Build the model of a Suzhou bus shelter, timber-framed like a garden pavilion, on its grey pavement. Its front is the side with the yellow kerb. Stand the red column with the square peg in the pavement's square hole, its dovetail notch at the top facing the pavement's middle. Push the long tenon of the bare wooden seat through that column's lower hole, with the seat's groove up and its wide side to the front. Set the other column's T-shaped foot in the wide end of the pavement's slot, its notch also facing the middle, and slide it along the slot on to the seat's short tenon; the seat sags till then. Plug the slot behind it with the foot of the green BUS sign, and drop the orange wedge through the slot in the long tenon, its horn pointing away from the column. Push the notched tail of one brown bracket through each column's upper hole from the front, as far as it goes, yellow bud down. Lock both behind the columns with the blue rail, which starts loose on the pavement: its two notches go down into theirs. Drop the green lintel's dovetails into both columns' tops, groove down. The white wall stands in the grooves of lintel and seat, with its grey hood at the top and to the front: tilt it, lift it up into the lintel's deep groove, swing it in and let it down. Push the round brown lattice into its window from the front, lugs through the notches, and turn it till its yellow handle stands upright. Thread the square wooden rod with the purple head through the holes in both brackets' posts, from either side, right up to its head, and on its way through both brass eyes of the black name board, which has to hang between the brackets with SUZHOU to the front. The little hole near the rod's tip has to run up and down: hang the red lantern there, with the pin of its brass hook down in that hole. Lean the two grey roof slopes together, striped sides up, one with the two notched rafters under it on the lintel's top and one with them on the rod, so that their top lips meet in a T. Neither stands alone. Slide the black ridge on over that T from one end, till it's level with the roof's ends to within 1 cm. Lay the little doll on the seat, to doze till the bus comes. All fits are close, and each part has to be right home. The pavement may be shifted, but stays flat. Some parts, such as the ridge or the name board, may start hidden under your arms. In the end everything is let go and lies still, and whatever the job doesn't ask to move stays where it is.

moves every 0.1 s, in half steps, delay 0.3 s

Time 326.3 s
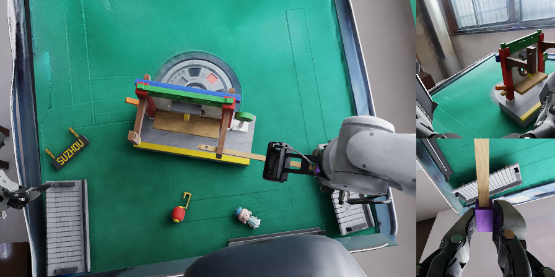C581 R553723270502600502518498598018e621629243 L416710276569469566572518433120e387683172

R502514502501498508490
R502514500501498508490
R500514500501498506490
R498508498
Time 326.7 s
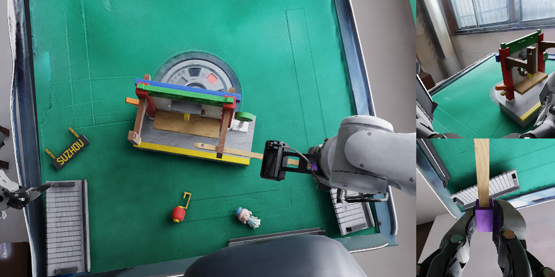C581 R553725272498600504517496598018e622630243 L416710276569469566572518433120e387683172

R500504498
hold
hold
hold
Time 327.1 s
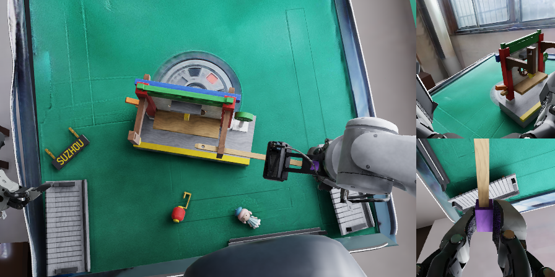C581 R553726272495600505516496599018e624632242 L416710276569469566572518433120e387683172

hold
R498500498498500502518
R498500498498500500518
R500500500500502500515
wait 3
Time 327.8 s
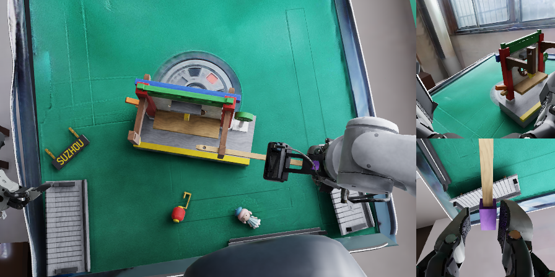C581 R553727271495600504517497599035e624632242 L416710276569469566572518433120e387683172

hold
R502478500
R502456500
R500442502
R502440502
R501462506
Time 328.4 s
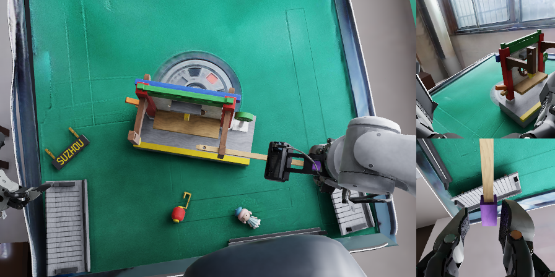C581 R553723271496600503517498599035e625631241 L416710276569469566572518433120e387683172

R499484508
R500496502
hold
hold
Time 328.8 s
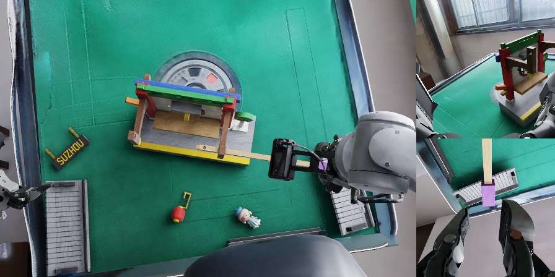C581 R553716271495600504517497599035e626629238 L416710276569469566572518433120e387683172

R483498519 L500502500493496491460
R466500537 L498502500486490484460
R457498550502500511500 L500506498479486478460
R457494554505502519500 L500508500476482474461
R464484557508508538500 L500518498469478467473
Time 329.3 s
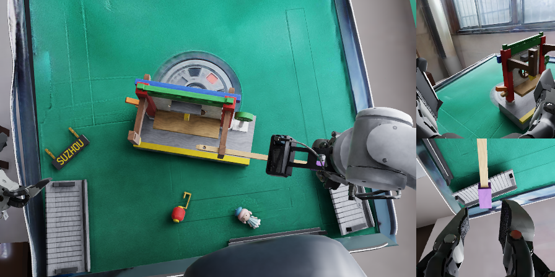C581 R550715275494600504517497598035e625629239 L415710276564468570576510435089e387681170

R469478554511510555500 L500524498462474459487
R482474546512514563500e589604441 L500532498459472455500e497460481
R493476533512516565500e583618428 L502538498459472455500e501472480
R498476524511516567500 L498540500459468455500
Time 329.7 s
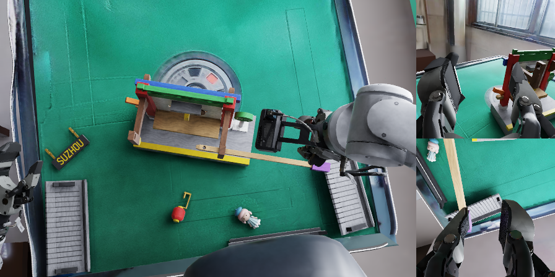C581 R541712286469594512521495598035e627636238 L413712277542471586585478452051e386674167

R505478519511516567500 L500544502459470455500
R510484514512518565500 L500548502459470453500
R515488510512518565500 L497550504461470453500e510510475
R522496502510518564500 L497552504461470453500e510518477
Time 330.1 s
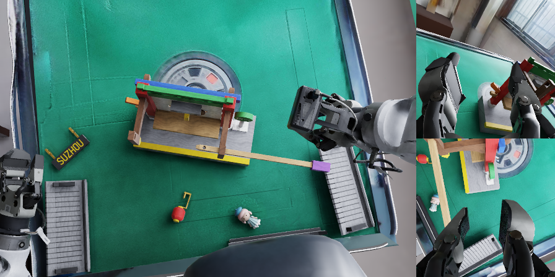C581 R539705293432569525532497595035e641656223 L412720278513490599578440484051e386669164

R529506497510518564500 L495550507463468453500
R534520487508518564500 L498550510463468453500
R542534480504518563500e498516453 L498552510463468453500
R543548473501516553500e501496480 L500552512465470454500
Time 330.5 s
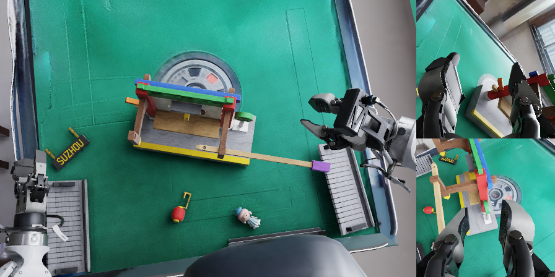C581 R542701295412527540542503591035e644673206 L410733278490520597552418522051e387671161

R542566464501512541500 L499552516465470454500e518564503
R532566467498506526500 L499552518465468456500e523578508
R522554475496502513500 L495550519465466454500
R510526487 L495548519465466454500
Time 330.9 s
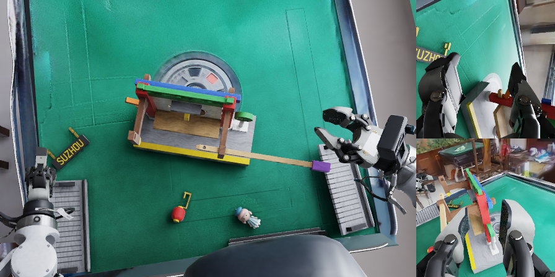C581 R550706290414488550548516586035e644678199 L409746279481554582514419556051e389679163

R503512496 L494548521465466456500
L496548522465468456500
L496546522465466456500
L497540520468468460500
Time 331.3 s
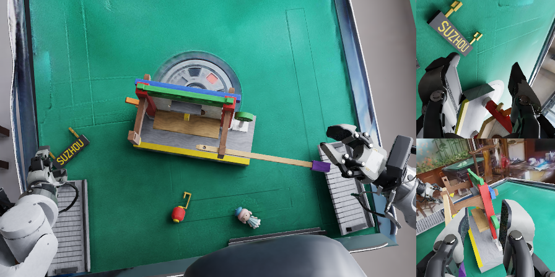C581 R553713287415484551547521586035e644678200 L409760280488583554468445577051e395696170

L501534518472472463500
L500526514476480472500e495500556
L498520512481484479500e488486547
L493516507484486485500
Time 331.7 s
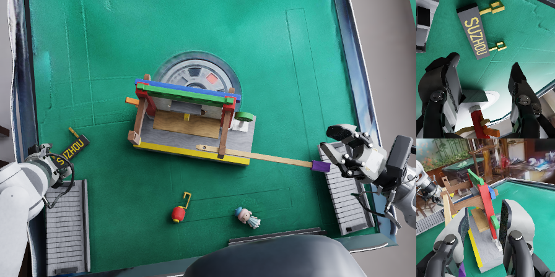C581 R553713287415484551547521586035e644678200 L409768282503594534442474577051e398705181

L495514505486488486500
L499508504493494491500
L497502504e493490507
Le491490503
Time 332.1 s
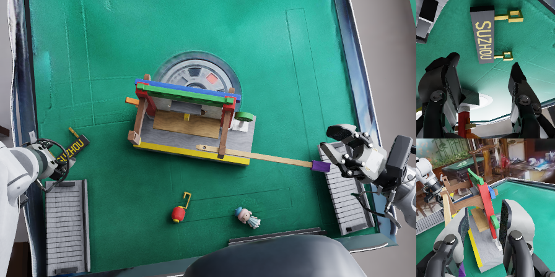C581 R553713287415484551547521586035e644678200 L410772284514596523432493573051e398705189

L496500499
hold
hold
L499516504
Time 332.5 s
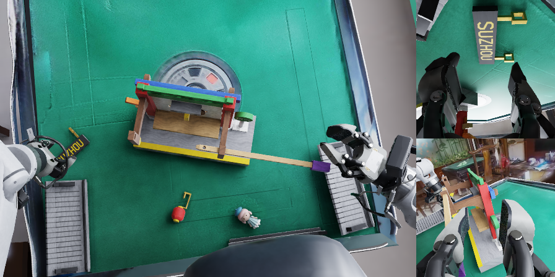C581 R553713287415484551547521586035e644678200 L410773284515596523431494573051e398704190

L503534509500498502500
L509540510
L509534508e504502513
L505522507e496494510
L499520504
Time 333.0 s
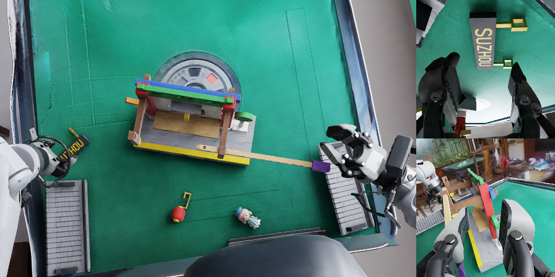C581 R553713287415484551547521586035e644678200 L410778285514596523431493572051e399705191

L499518506
L501518504
L502508502
L502508502e493490507
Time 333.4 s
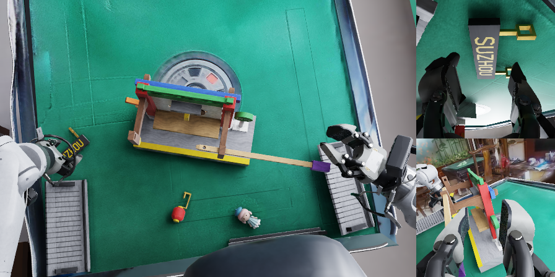C581 R553713287415484551547521586035e644678200 L411783286514596523431493572051e400706193

L501512504e492490509
L498514502
L499512504
L502508502500500502460
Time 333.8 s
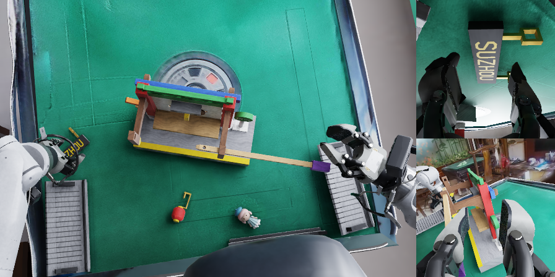C581 R553713287415484551547521586035e644678200 L412785287514596523431493572051e400706194

L502502502500500500460
L500500502500500500462
L500500502500500500474
L500500500500500500474
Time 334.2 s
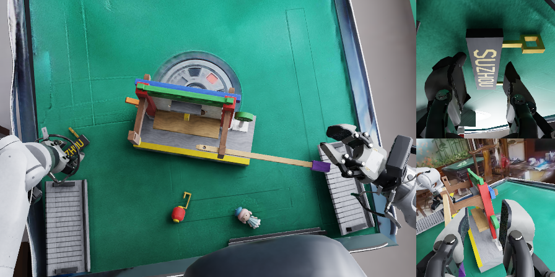C581 R553713287415484551547521586035e644678200 L411786287514596523431493572028e400706195

L500500500500500500474
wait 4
L500476500
L500452500
L498430500504500501490
L501422494506500501490
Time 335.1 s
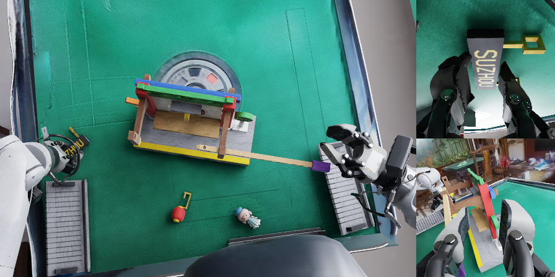C581 R553713287415484551547521586035e644678200 L412785287514597522431494572028e399705195

L515414482518502503490
L529410472528504503490
L549416459536508502490
L558422455544510503490
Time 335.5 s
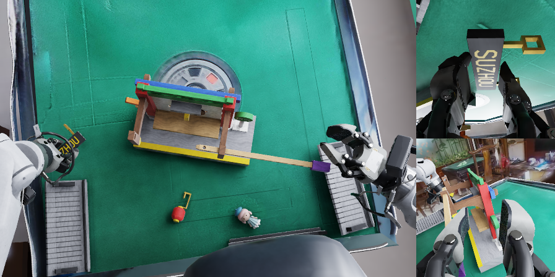C581 R553713287415484551547521586035e644678200 L414766286514594532431486571028e394697186

L562440453542512503490
L560454457538510502490
L559460463540508501490e507462430
L563462464542508501490e520484428
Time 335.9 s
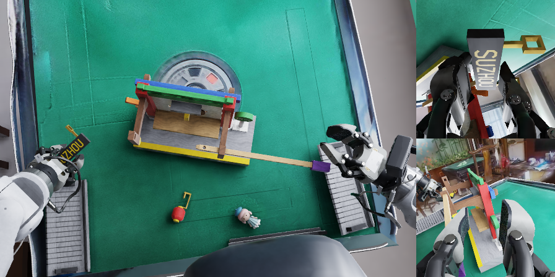C581 R553713287415484551547521586035e644678200 L423752281514581557434465567028e389687171

L565468464542510503490
L568468469544510503490
L563474472540508504490
L561478475536508506490
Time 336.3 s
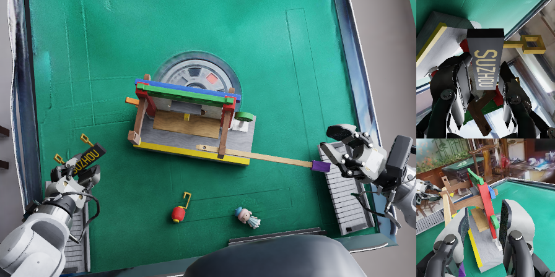C581 R553713287415484551547521586035e644678200 L435742276517558580439442555028e391681158

L562478482539510510490
L563478484540510513490e538544476
L567480489540512517490e544554479
L570478493541512521490
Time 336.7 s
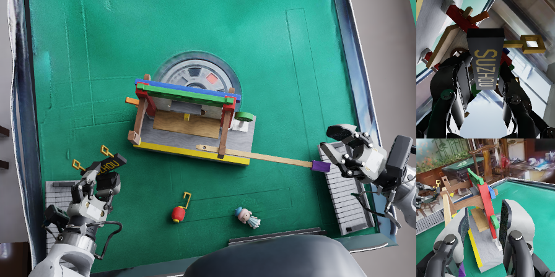C581 R553713287415484551547521586035e644678200 L447735272519532593447424537028e397686150

L579478503542516531490
L586480510540518539490
L575486524532518542490
L563496537522518540490
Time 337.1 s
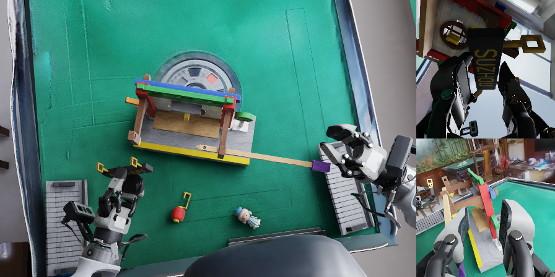C581 R553713287415484551547521586035e644678200 L464729270528504596470405513027e405697149

L543502548514514529490
L530508552509510520490
L517510543504504511490e521536530
L508510536501502504490e521528522
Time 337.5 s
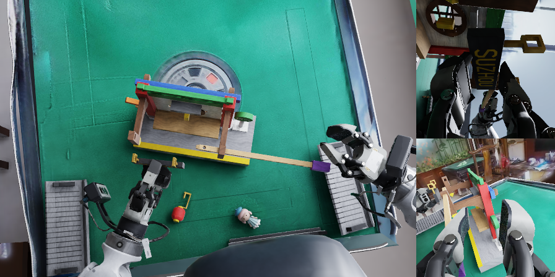C581 R553713287415484551547521586035e644678200 L476730277539499592495400501027e410707155

L503506519
L499500508
hold
hold
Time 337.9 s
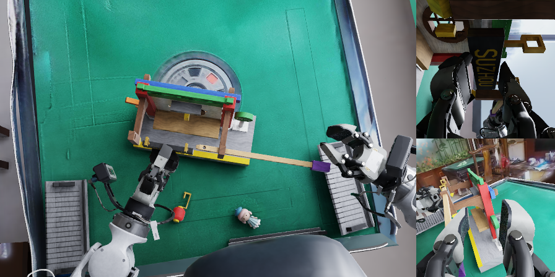C581 R553713287415484551547521586035e644678200 L478731283541499591499400500027e412711159

R505496497513500494500
R509494493524500490500
R522490491537500486500
R527486486545500483500
R535486483554500480500
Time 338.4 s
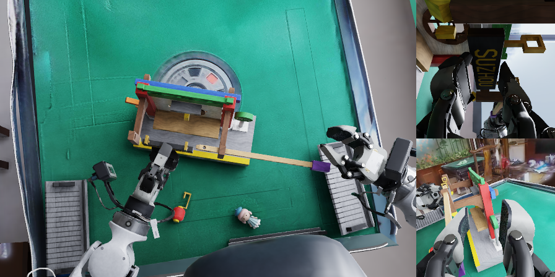C581 R553713286414483549547511587035e644679199 L478731283541500591499400500027e412712160

R538488476558500477500
R542498477561502475500
R543506475561500475500e500496490
R539518474561500475500e502494502
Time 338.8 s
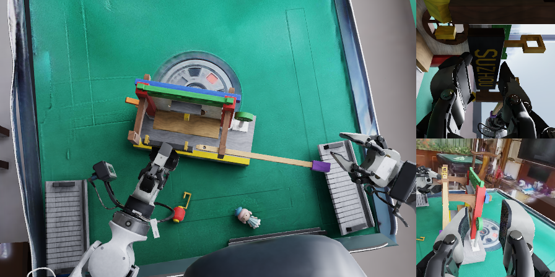C581 R559710281410479539544469584035e643681195 L478731283541499591499400500027e412712160

R533528473561498473500
R526538476559498473500
R523542482561500475500
R513544484558500477500
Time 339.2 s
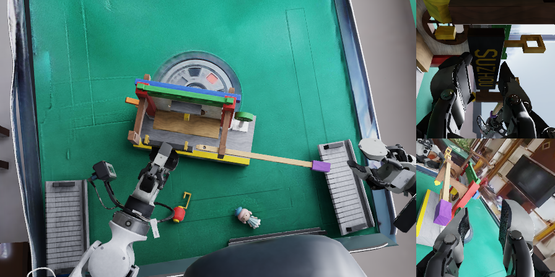C581 R566712274406480528533427560035e642682193 L478731283541499591499400500027e412712160

R506544489556498477500e501504520
R499534494548498481500e502498523
R494528497539498482500
R492516501531500487500
